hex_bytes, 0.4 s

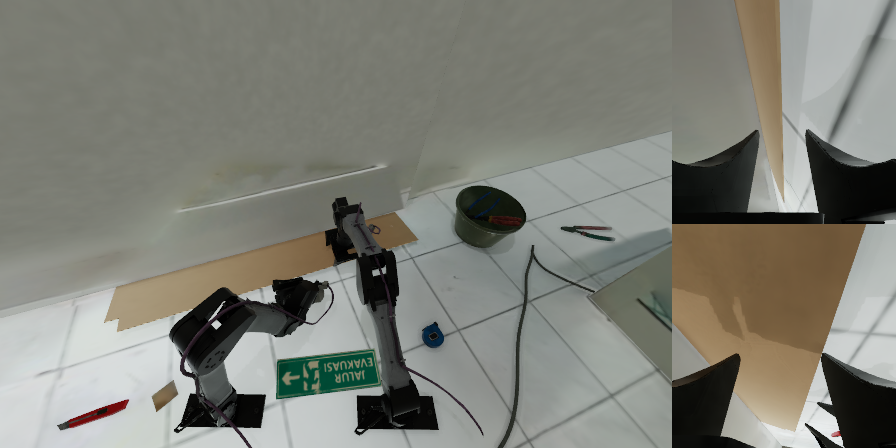R -5 847 578, -8 99 12, 32 14 -94, 87. L -193 850 436, -27 51 82, 17 86 -48, 50. Camera 895, 0 76 65, 100 -1 0

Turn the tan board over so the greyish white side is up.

8008008008008008000007F68037FF7EF7ED7F96DF
